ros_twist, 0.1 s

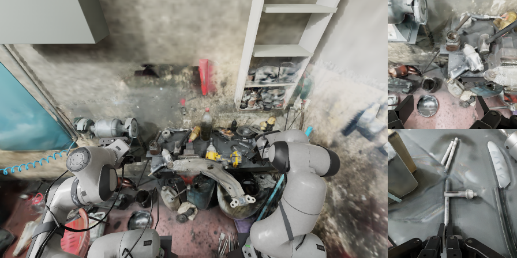R 562 -423 15, 32 32 -89, 69 -73 -1, 6. L 351 362 414, 50 0 -87, 2 -100 2, 88. Camera -57 32 1088, 67 0 -74, -3 -100 -2

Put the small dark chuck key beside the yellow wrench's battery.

right_twist: {linear: {x: -0.006, y: 0.002, z: 0.001}, angular: {x: 0.00, y: 0.00, z: 0.00}}
right_gripper: {position: 0.000}
left_twist: {linear: {x: 0.000, y: 0.000, z: 0.000}, angular: {x: 0.00, y: 0.00, z: 0.00}}
left_gripper: {position: 0.088}
